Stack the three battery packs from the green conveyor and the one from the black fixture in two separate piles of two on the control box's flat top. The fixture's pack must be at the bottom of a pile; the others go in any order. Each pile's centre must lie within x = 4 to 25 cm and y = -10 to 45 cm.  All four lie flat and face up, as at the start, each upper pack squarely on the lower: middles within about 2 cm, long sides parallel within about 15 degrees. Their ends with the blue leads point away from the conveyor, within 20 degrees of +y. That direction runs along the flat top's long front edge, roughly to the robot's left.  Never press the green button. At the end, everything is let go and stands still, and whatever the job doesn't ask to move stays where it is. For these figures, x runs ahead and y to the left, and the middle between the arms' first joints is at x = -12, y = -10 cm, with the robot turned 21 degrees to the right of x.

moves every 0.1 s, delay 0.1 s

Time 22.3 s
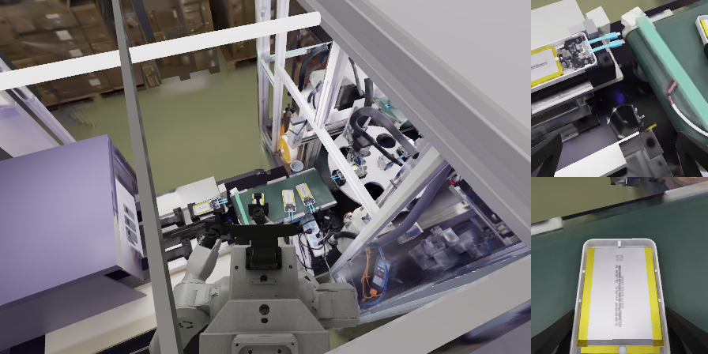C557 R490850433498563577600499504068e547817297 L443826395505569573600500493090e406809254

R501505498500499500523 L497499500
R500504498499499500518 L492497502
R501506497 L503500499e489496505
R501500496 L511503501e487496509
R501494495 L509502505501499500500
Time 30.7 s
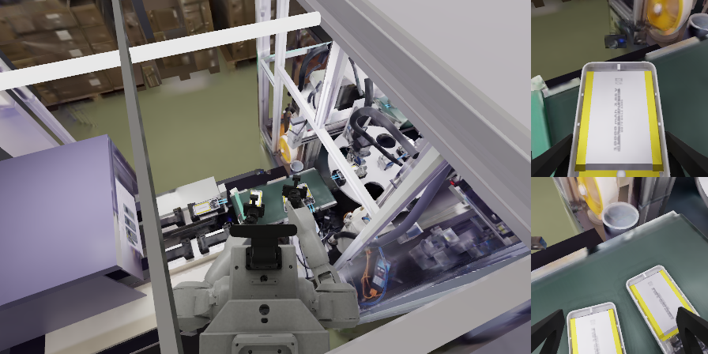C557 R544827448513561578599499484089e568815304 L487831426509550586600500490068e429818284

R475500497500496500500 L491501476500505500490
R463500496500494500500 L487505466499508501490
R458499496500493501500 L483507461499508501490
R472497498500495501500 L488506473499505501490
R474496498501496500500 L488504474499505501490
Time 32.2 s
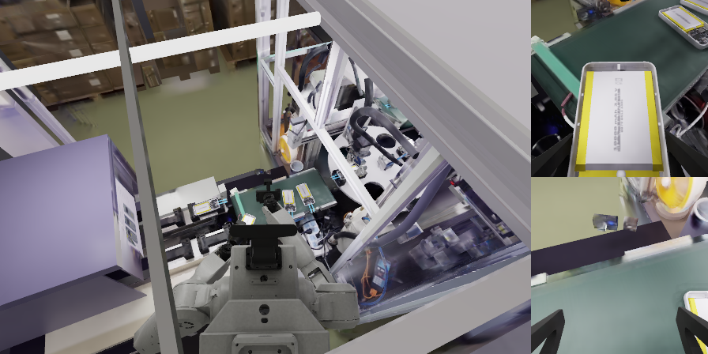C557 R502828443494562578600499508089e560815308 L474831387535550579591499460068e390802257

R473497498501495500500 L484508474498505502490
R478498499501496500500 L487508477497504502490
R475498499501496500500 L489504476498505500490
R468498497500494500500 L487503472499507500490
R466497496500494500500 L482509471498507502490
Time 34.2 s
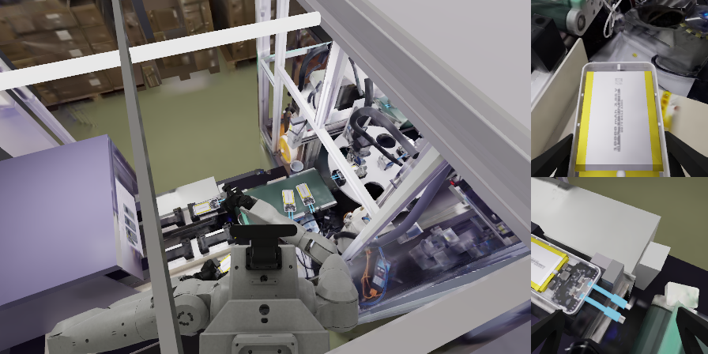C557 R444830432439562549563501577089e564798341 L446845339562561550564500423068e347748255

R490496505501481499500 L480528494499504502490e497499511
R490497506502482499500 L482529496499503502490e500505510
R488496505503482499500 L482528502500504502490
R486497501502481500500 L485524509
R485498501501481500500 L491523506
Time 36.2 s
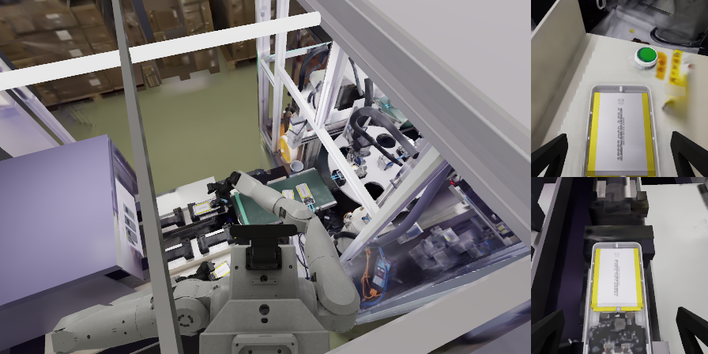C557 R422831428426561473465500594089e537768369 L439857338565561545557501418081e346749258

L501497496
L502497497e496493508
L503496498e496493509
L502494500
L501493503
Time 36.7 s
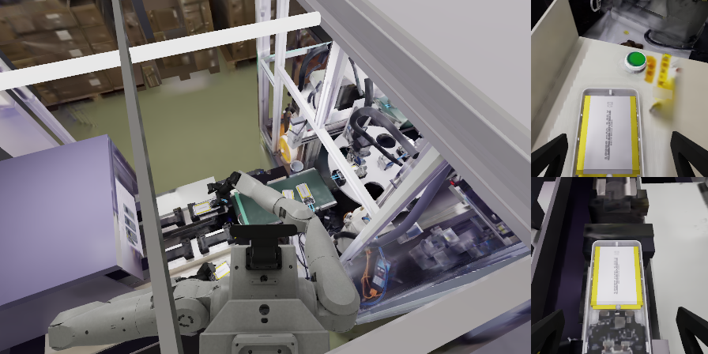C557 R423831428426562473465500594089e537768369 L441854336565562544556499417081e345746260

L501496500
hold
L498502498
L498502498
L498502499
L499502499
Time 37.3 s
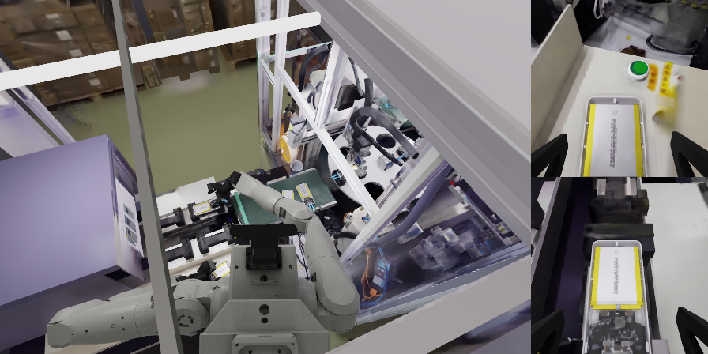C557 R423831428426562473465500594089e537768369 L441852337565562545557500417081e344745261

hold
hold
R497504498500500499500
R495508497500500498500
R490515495501500497500
R483518492501500497500
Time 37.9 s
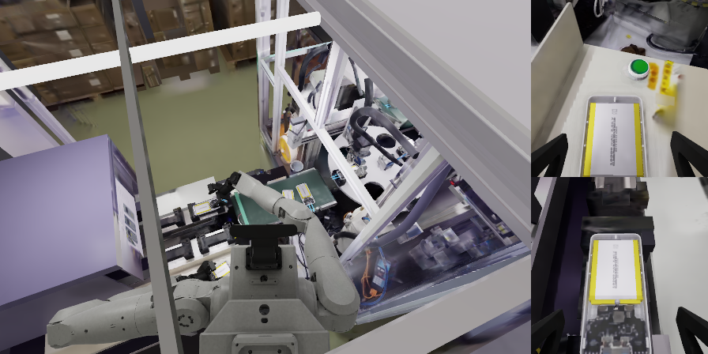C557 R423834428427563473466500594089e535768368 L441852337565562544557500418081e344745262

R480519490501499497500
R480518490501499498500
R484516491501500498500
R488513494
R491508496500500499500
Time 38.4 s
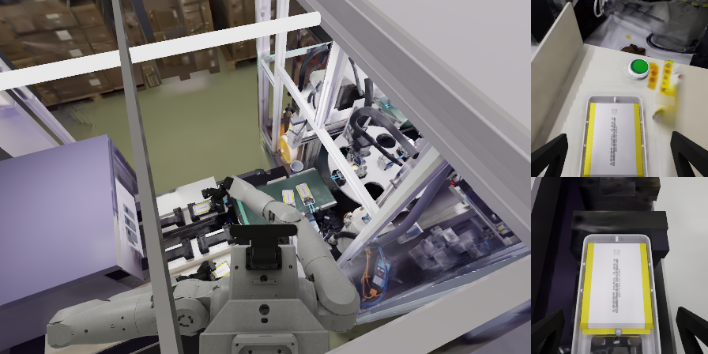C557 R415842425431567474465499594089e524769365 L441852337565562544557500418081e344745262

R494507498
R495504498501500499460
R497504498501500499460
R498502498500500500475
R497501500500500500483
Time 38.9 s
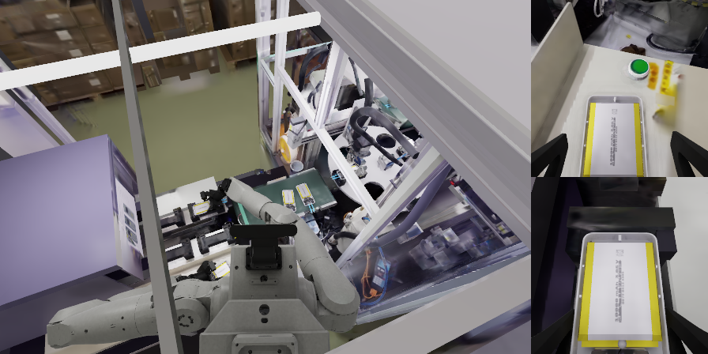C557 R414844424432569474464500593068e520769364 L441852337565562544557500418081e344745262

R498501500500500500483
R498501500500501500483
R498498500
R499495501
R499490500
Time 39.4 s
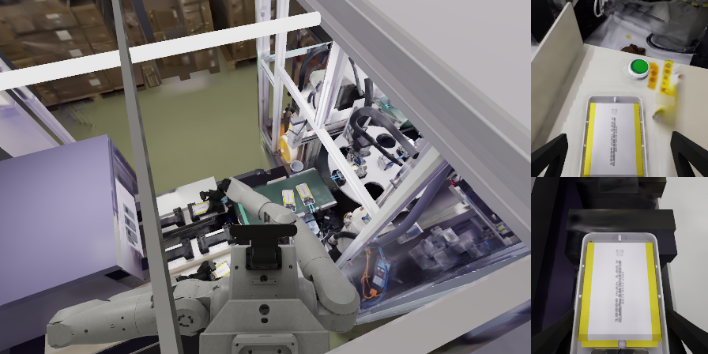C557 R414844424432569474465500594068e520769364 L441852337565562544557500418081e344745262

R499486500
R500481499
R499475500
R500478500499501501490
R501485502499504502490
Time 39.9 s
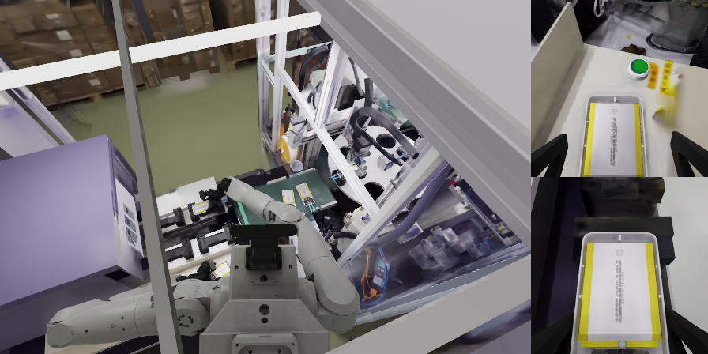C557 R415840423433570476466500594068e527769366 L441852337565562544557500418081e344745262

R504490503499510503490
R506489501499514504490
R512490502498516504490
R515492503498517503490
R513492502498517503490
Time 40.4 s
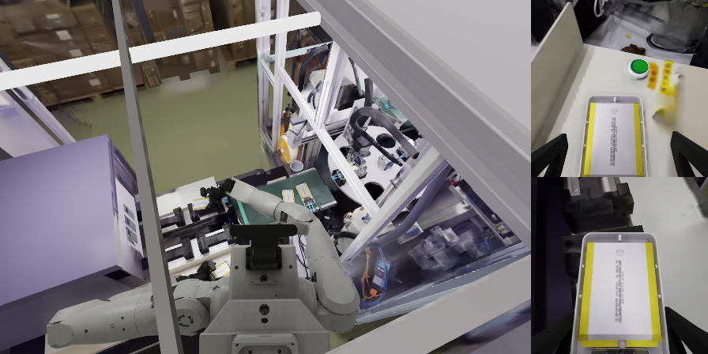C557 R416834426427568491487498599068e540772366 L441852337565562544557500418081e344745262

R510490499499516504490
R508489498499516504490
R507489496499516504490
R508488499499516505490
R508489500499516505490
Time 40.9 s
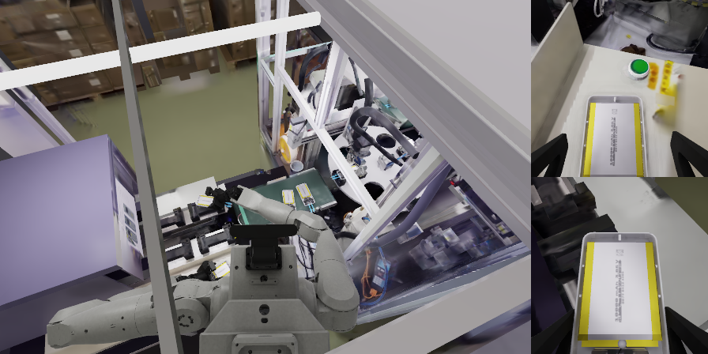C557 R422832427425564515518498598068e553782360 L441852337565562544557500418081e344745262

R506493498499512503490
R504495496499508502490
R501494498500504502490
R498492500
R497492501
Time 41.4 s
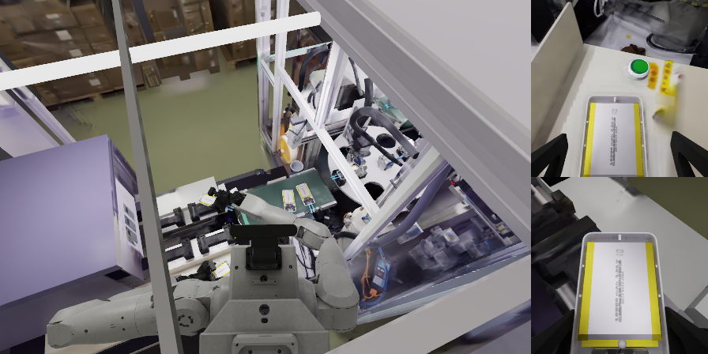C557 R425831427427563527534499594068e557788354 L441852337565562544557500418081e344745262

R498492502
R498492502
R498494501
R498497501
hold
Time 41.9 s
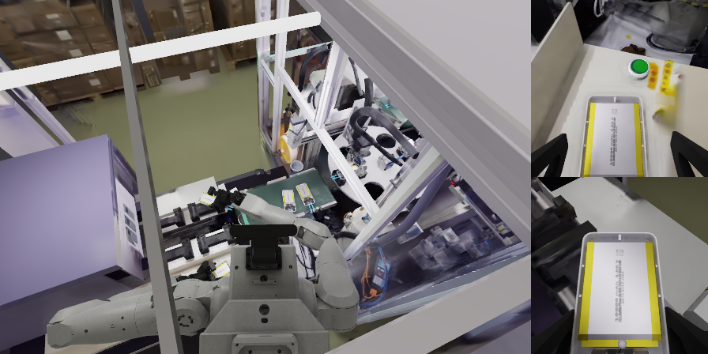C557 R425830427426562528534499594068e557788354 L441852337565562544557500418081e344745262

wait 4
R501500500500502500490
R503500500500504500490
R507501500499509500490
R511504499499514500490
R514505500499517500490
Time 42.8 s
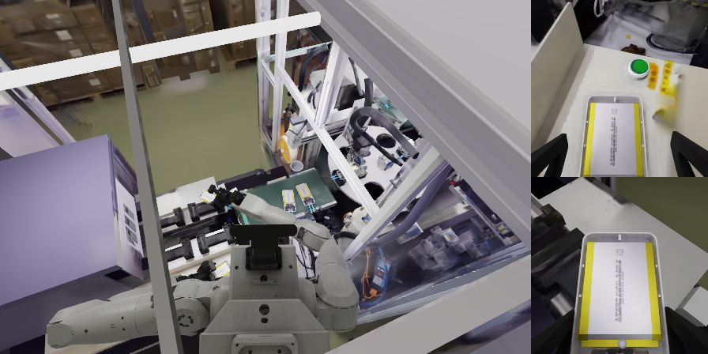C557 R426827430429561536543498590068e557790352 L441852337565562544557500418081e344745262

R514510495498518500490
R515512494498519500490
R513509494499518501490
R512508492499518501490
R514506494499518500490
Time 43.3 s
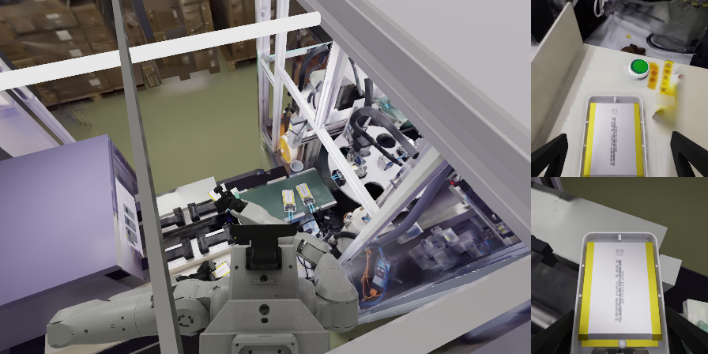C557 R435830432445560558572498570068e555801339 L441852337565562544557500418081e344745262

R519506496499518500490e492514476
R521507495498518500490e493513477
R525508497498517500490 Le499498505
R528508498499516500490 Le499498505
R528510495498513500490 L499498503
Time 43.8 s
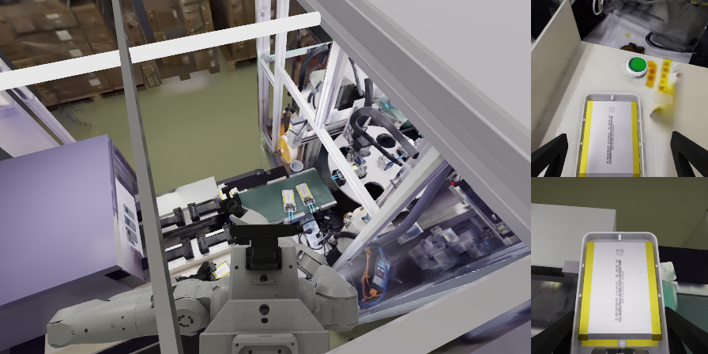C557 R448832433468561572591499542068e551808327 L442853336565563544557499418081e344745262

R532512495498512499490 L499498504
R535512496498512499490
R525509497499508499490 L501501497
R525509496498506499490e499508479
R531510497497506499490e500508477
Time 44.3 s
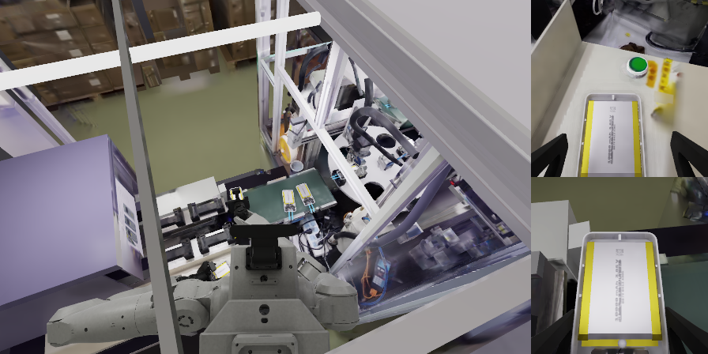C557 R462835432482563575597500524068e551812318 L441853336564563544557500418081e344744262

R537511497498507499490
R523512493498504498490
R521511493498503498490 L504496502500498500509
R526509497498504499490e500505483 L508492505500496500509
R531507499498505499490e499506481 L516486509501495499506
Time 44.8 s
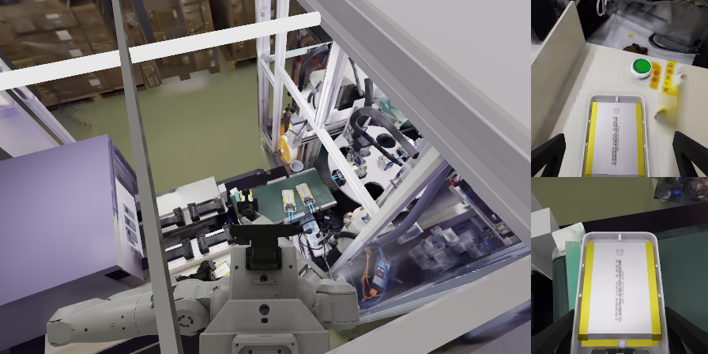C557 R475839432489566574599500514068e553814311 L441852337563563546558500419086e344745262

R531510496498506498490 L520483512501493498500
R522516492497504499490 L522482516502492497500
R520519494498503500490 L522483516502493497500
R517520497 L521485519501493497500
R513521498e497503489 L520485522501493498500
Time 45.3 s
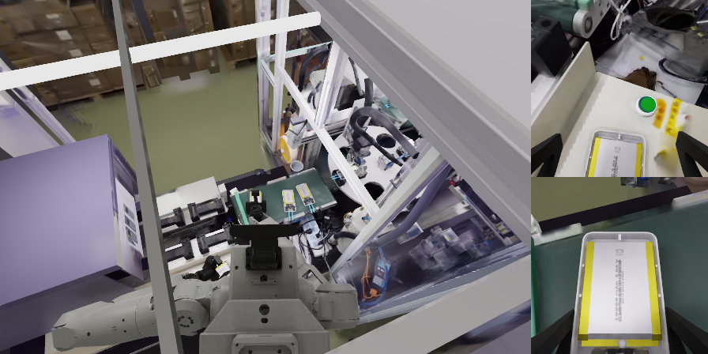C557 R488844432496568573600501505068e554816305 L449845344559560554568500426089e347751260

R507518498e492503489 L521485527502492498500
R501514496 L522485530503491497500
R493513494 L523485532503491496500
R495507497 L517490521502495497500
R499503498500500499523 L516490522502495498500
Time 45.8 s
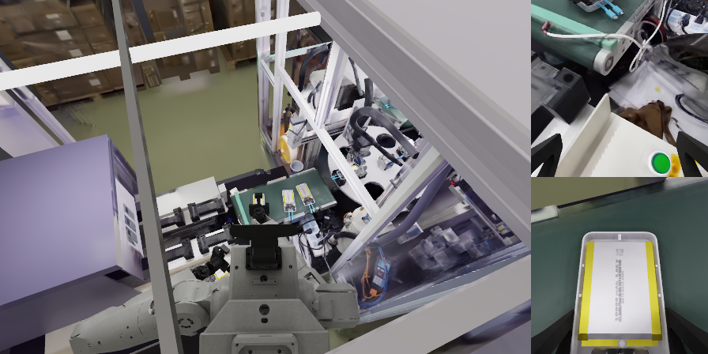C557 R491851432497568573600500504068e553817302 L458839358552556564577500437089e355766256

R499503498499500499523e492501496 L516491527502493499500
R499503498499500499518e492501495 L521489532503491498500e533543495
R497504496 L516490524502494497500e526532496
R498499495 L514493519501494498500
R500492496 L512497521501493500500
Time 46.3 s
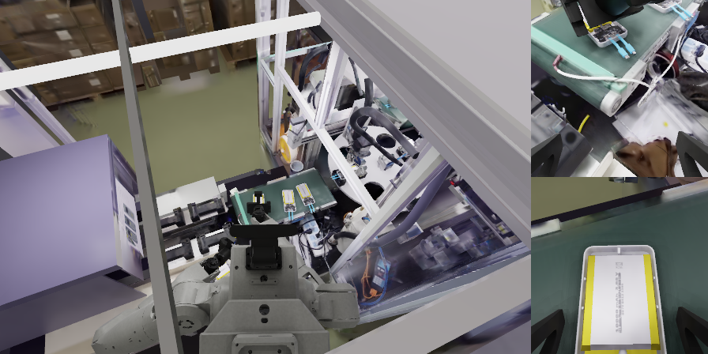C557 R491849433498567574600500503089e551817302 L466834369547552571584500445089e366781255

R506479498 L513496526502493499500
R511470499500501499500 L515495526502493498500
R511475501e494501494 L509498518500495500500
R516485503501502500500e497501494 L510499519500495500500
R521490503501503500500 L512499523501493500500
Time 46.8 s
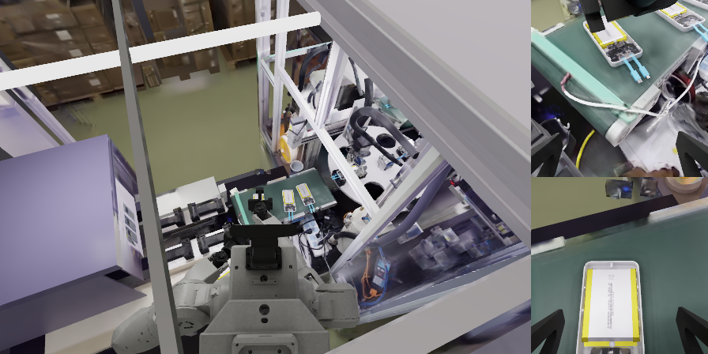C557 R494838434499567574600499503089e551817301 L470832379539551577589500455089e377792258

R524494503 L513500528501491499500
R527495506500503500500 L517498527501492498500
R536496509501504499500 L517500530500491499500
R537496510501504499500 L517501534500490500500
R537495510501504499500 L519500536501489499500
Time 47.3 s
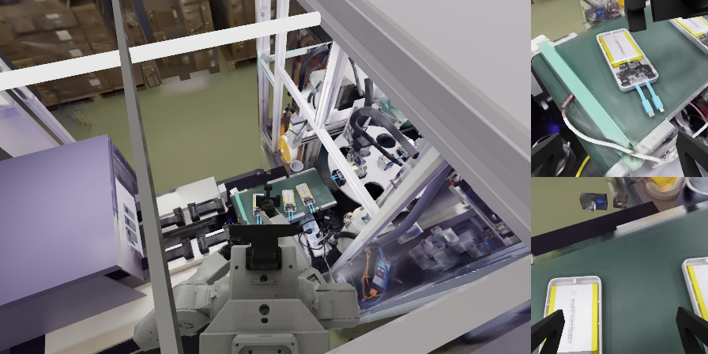C557 R506834437502566575600500498089e554817301 L476833392527550582595500469089e392804263

R525497506501503499500 L514499524501493499500e538519511
R524497506501502499500 L513501523500493500500e538517511
R529496508501503500500 L514505527499491500500
R536494510501504500500e508499501 L516507534499488500500
R529496507501503499500 L515498525500493499500
